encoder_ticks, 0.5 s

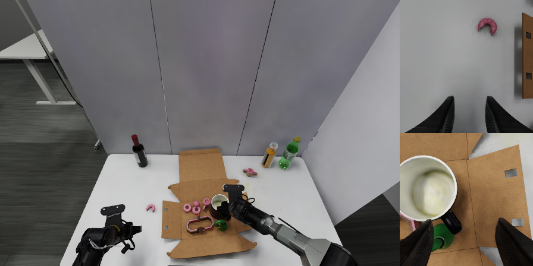R joints 46 97 -65 -26 50 58, 309 -104 144, 43 -3 -90, 1 -100 4, 56. L joints 0 51 -35 0 53 -10, 198 308 173, 41 0 -91, 17 -98 8, 29. Camera -46 32 945, 71 2 -71, 3 -100 1
2573,3150,1311,1747,2618,2709,56,2046,2626,1655,2044,2655,1933,29

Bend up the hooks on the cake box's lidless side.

2433,3059,1398,1943,2660,2372,16,1898,2773,1658,2017,2687,1809,6
